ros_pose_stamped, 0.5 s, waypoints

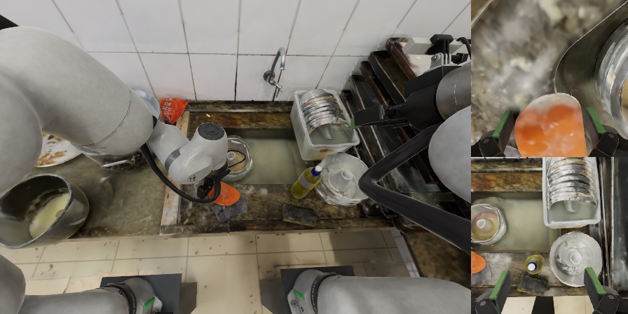R 351 -337 541, 49 1 -87, 2 -100 0, 91. L 364 44 137, -6 4 -100, 80 -60 -7, 90. Camera 73 1 864, 51 -6 -86, -4 -100 5
right_pose: {position: {x: 0.3508, y: -0.3370, z: 0.5414}, orientation: {x: -0.967, y: -0.008, z: -0.254, w: 0.002}}
right_gripper: {position: 0.0908}
left_pose: {position: {x: 0.3643, y: 0.0436, z: 0.1371}, orientation: {x: -0.894, y: -0.447, z: 0.017, w: 0.030}}
left_gripper: {position: 0.0902}

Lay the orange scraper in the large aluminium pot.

left_pose: {position: {x: 0.3644, y: 0.0431, z: 0.1323}, orientation: {x: -0.894, y: -0.447, z: 0.018, w: 0.029}}
left_gripper: {position: 0.0905}
